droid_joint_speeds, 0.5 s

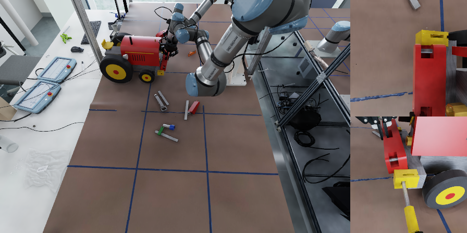R joints 39 -76 83 -6 111 3, 492 -231 105, 31 69 -65, 95 -27 17, 0. L joints -27 -143 -90 -84 -94 -158, 474 1 145, 25 2 -97, 97 -6 25, 8. Camera 375 1114 1009, 2 -56 -83, -100 -3 0

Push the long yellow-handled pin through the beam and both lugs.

[-0.02, 0.04, 0.00, -0.04, -0.02, 0.00, 1.00, 0.00, 0.00, 0.00, 0.00, 0.00, 0.00, 1.00]
